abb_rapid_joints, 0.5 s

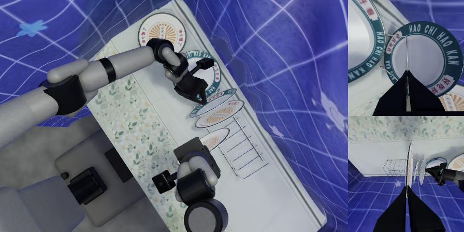R joints -79 50 -66 -106 -27 -37 -75, 438 -101 313, 24 -7 -97, 6 100 -6, 3. L joints -47 4 -29 -28 94 61 -1, 550 19 105, 19 -75 -63, 26 -58 77, 2. Camera 418 -5 996, 3 4 -100, 83 -56 0
T_ROB_R: MoveAbsJ [-78.9,50.4,-66.3,-106.2,-26.6,-37.4,-75.0], vmax, fine, tool0;
T_ROB_R: g_MoveTo 2.9;
T_ROB_L: MoveAbsJ [-47.0,3.6,-29.0,-28.3,94.5,60.9,-1.4], vmax, fine, tool0;
T_ROB_L: g_MoveTo 2.4;

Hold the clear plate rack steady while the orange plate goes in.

T_ROB_R: MoveAbsJ [-76.8,46.2,-65.6,-101.8,-29.4,-37.9,-75.2], vmax, fine, tool0;
T_ROB_R: g_MoveTo 0.0;
T_ROB_L: MoveAbsJ [-47.2,3.6,-29.4,-27.9,95.0,60.9,-1.4], vmax, fine, tool0;
T_ROB_L: g_MoveTo 0.0;
